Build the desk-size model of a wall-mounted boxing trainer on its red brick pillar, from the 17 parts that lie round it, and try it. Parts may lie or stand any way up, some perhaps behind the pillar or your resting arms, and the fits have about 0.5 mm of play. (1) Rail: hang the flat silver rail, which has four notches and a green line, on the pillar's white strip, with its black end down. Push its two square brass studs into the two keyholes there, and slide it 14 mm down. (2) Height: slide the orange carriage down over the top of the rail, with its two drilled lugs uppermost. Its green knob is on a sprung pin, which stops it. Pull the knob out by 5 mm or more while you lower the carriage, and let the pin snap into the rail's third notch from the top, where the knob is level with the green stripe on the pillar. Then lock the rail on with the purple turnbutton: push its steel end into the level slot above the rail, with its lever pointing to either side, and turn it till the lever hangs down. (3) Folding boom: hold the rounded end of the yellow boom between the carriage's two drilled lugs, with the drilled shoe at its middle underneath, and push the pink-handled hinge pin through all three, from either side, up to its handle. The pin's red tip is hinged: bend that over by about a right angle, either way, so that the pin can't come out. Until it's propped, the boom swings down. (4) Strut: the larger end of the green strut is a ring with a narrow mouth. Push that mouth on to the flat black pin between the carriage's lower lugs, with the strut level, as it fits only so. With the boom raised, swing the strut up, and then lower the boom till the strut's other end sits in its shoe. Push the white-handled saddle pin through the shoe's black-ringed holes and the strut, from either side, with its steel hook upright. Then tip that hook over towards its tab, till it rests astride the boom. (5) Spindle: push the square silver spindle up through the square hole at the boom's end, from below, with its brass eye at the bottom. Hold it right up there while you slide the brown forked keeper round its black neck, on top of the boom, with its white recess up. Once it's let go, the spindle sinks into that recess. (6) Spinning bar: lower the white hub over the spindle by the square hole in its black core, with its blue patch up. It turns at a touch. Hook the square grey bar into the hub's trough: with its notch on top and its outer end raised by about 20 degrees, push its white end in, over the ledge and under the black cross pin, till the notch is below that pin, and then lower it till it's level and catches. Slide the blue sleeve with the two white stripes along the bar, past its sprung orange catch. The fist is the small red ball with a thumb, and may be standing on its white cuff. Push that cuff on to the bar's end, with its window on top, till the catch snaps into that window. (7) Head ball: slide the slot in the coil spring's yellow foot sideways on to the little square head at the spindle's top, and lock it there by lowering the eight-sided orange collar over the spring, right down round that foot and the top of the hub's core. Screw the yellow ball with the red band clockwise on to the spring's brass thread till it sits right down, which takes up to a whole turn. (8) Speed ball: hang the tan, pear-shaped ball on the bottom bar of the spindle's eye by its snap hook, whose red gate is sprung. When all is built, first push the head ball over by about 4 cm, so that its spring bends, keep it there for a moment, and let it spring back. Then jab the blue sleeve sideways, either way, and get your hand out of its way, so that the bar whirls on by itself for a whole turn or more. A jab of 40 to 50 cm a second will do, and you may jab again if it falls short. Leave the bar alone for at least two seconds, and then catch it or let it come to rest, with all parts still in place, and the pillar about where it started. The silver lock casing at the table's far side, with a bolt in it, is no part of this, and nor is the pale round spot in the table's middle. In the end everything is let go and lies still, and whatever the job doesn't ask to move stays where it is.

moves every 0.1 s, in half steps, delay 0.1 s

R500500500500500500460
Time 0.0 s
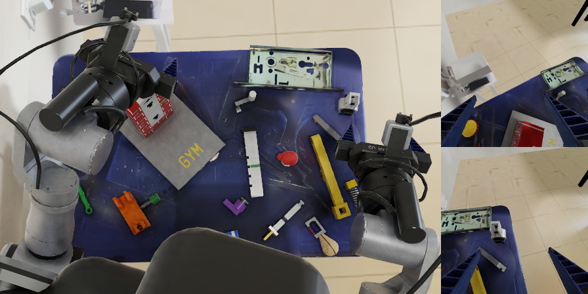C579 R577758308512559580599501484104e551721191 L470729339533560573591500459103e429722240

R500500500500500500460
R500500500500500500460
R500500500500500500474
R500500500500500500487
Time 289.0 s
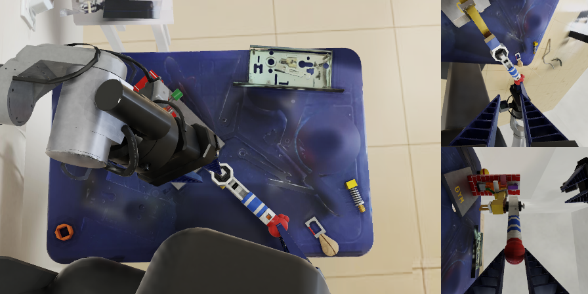C579 R525741261449499586500400499031e549698149 L498710278544589491586461533032e401652291

R498500500500500500507
hold
hold
hold
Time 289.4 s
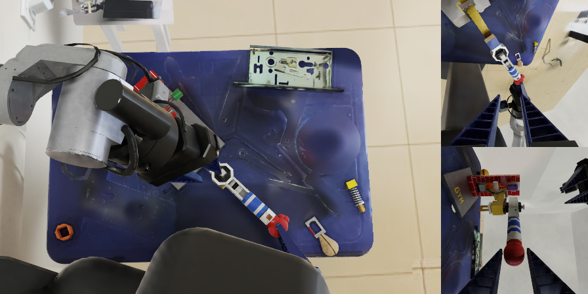C579 R525741261448499586500400499039e549698149 L498710278544589491586461533032e401652291

R506500492
R509500486
R527500465501498496500
R542494449501494494500
R535500463499496494500
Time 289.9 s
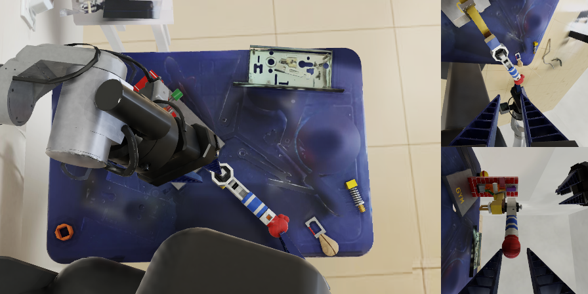C579 R527739256446499584498400497039e551696148 L498710278544589491586461533032e401652291

R530488487501488487500
R534472496501476479500
R536470506501470475500
R533478509499470476500
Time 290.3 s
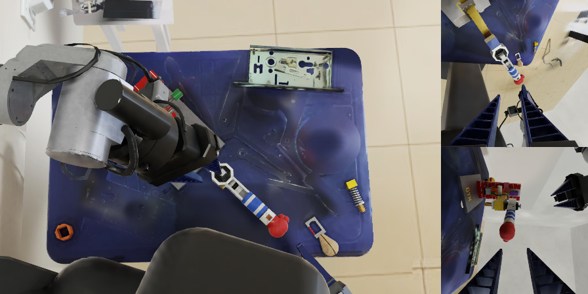C579 R534736252436505577488401497039e563691147 L498710278544589491586461533032e401652291

R532486513497470476500
R531490518495470477500
R529494520493470477500
R530500522491472477500
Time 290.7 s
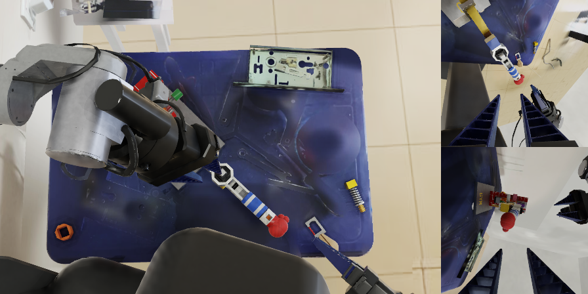C579 R540734254423520560473404497039e582686154 L498710278544589491586461533032e401652291

R528504524489472480500
R526508525487472478500
R524514523485472479500
R524514525485472479500
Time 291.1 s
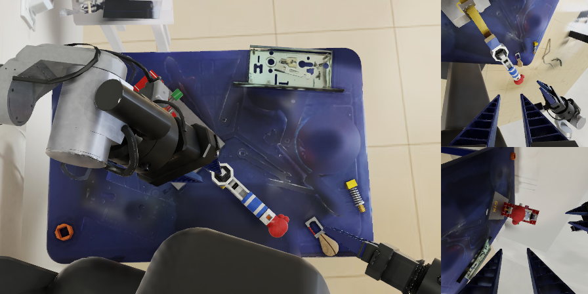C579 R546736259416538540459409499039e598681168 L498710278544589491586461533032e401652291

R525518527485474479500
R525518527486474476500
R523520528486474476500
R523518530486476476500
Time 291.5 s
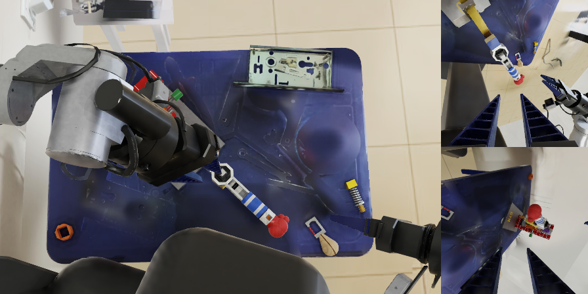C579 R550740264418555518444417500039e607678186 L498710278544589491586461533032e401652291

R523520528484476475500
R521520528486476474500
R517522531488478474500
R519524529488478474500
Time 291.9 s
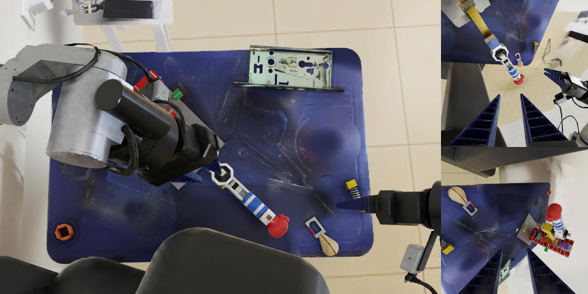C579 R555744269429570497430429497039e609678204 L498710278544589491586461533032e401652291

R518526527489478472500
R519528529491480471500
R516530527491480471500
R518534527493482469500
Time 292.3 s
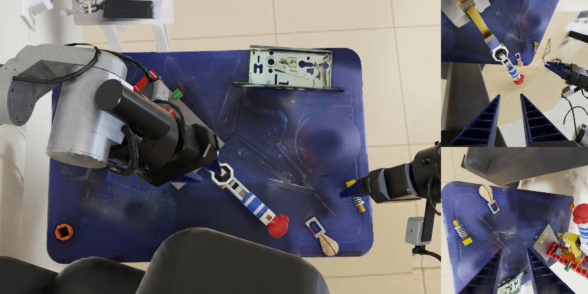C579 R559751274447583480417445490039e605679220 L498710278544589491586461533032e401652291

R516538527495482468500
R516540525497482470500
R516544523499482469500
R517546523501482467500
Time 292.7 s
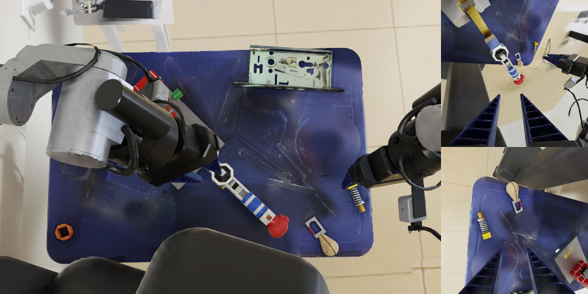C579 R563759279472592472408466479039e600680233 L498710278544589491586461533032e401652291

R515546519504484470500
R512542516504486474500
R509536512504490481500
R507528511505492485500
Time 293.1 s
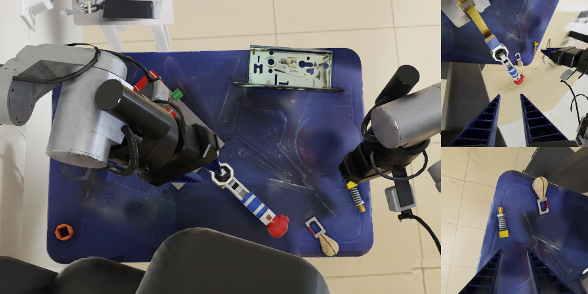C579 R567769283495596473406486468039e594682240 L498710278544589491586461533032e401652291

R508522508505494487500
R502518508504496491500
R501514506503496493500
R503514503503496493500
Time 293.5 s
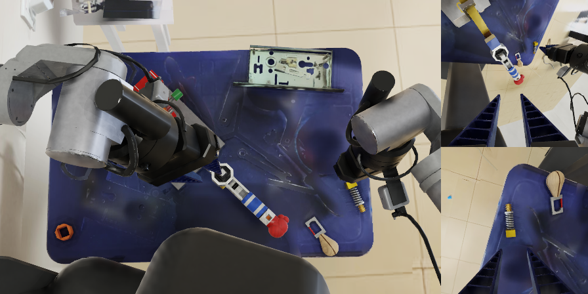C579 R568773285504597476407495464039e592684241 L498710278544589491586461533032e401652291

R503514505503498493500
R501512504503498495500
R503512505503498495500
R500508502
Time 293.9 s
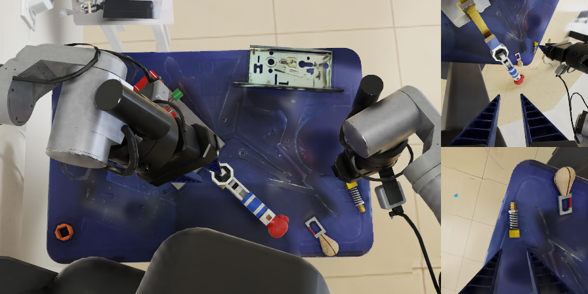C579 R569776286510597478407500462039e591685242 L498710278544589491586461533032e401652291

R498504498
hold
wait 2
R501518496498498500500
R501532494
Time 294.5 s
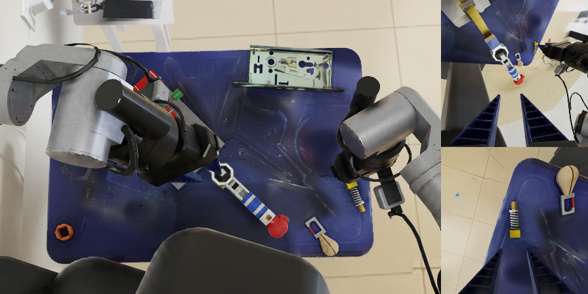C579 R569777286510597478408501461039e590686242 L498710278544589491586461533032e401652291

R504538489
R504534491498500498500
R504530491
R501524496498500500500
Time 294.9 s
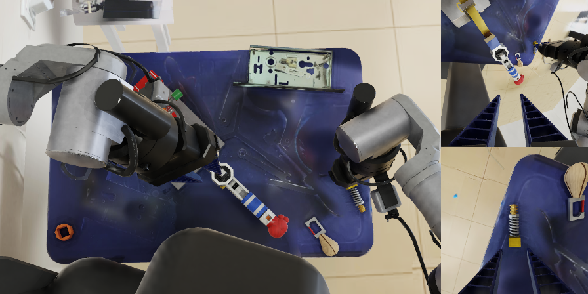C579 R569784284511597477408501461039e588688242 L498710278544589491586461533032e401652291

R503514495
R502512498
R502514498
R501514496
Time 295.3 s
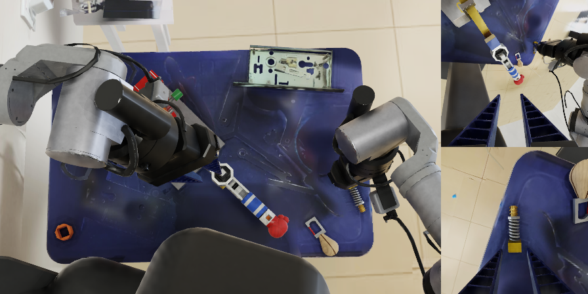C579 R570787284511597477408501461039e587690242 L498710278544589491586461533032e401652291

R503514495
R503514495
R501510496
R500504498
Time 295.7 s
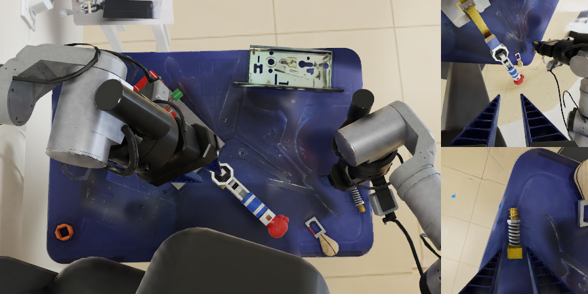C579 R570790283511597476408501461039e586691242 L498710278544589491586461533032e401652291

hold
hold
hold
R500502500500500500462
R500502500500500500462
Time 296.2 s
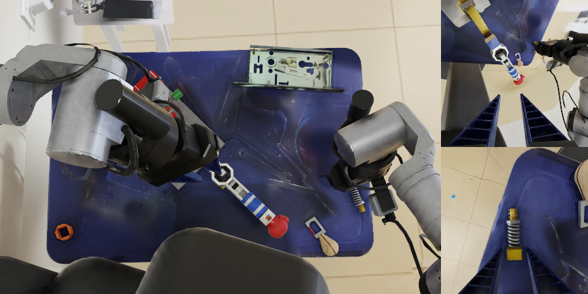C579 R570790283511597476408501461031e586691242 L498710278544589491586461533032e401652291

R502500500500500500478
R502500500500500500482
R500500500500500500482
R500500500500500500482
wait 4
R500486500 L508508508507502496500
R500472500 L514514517512502491500
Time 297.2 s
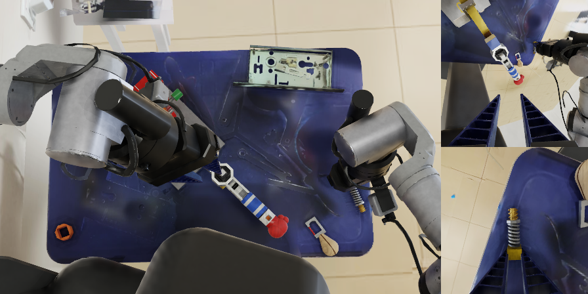C579 R570790283511597476408501461020e586691242 L498710279545589492586460533032e401653290

R488450509499508504490 L522524524520502487500
R475436518498514509490 L528532535529502483500
R465440528499522515490 L530536532531504483500
R458450530498530517490 L531536530529502485500
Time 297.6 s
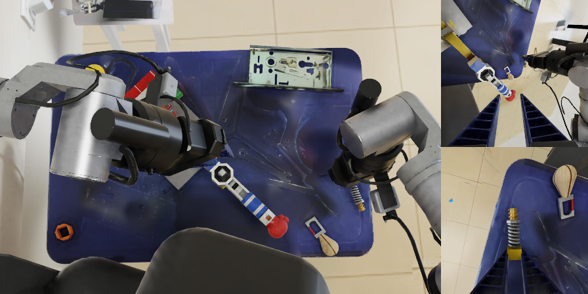C579 R567781284505596474405496468020e588688242 L504715287554584508581445523032e400656289

R458454530496534517490 L531536530529502485500
R455454529496534517490 L531536530529502485500
R459454528496534517490 L529538530530500487500
R457454528494532518490 L531538530530500487500e511584483
